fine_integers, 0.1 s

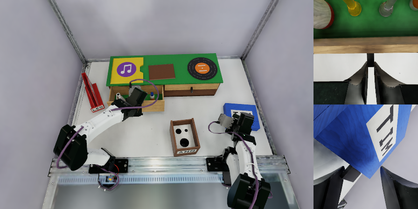R 193 -432 50, 62 -34 -71, 62 -34 71, 61. L 269 161 107, 60 1 -80, -1 -100 -2, 10. Camera -178 35 956, 50 1 -87, -1 -100 -2
19293,-43188,4964,20764,12324,5049,6105,26920,16148,10654,-29636,216,-9850,1008

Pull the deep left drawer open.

19294,-43188,4964,20777,12334,5036,6048,25093,16325,11451,-29414,-48,-10319,0
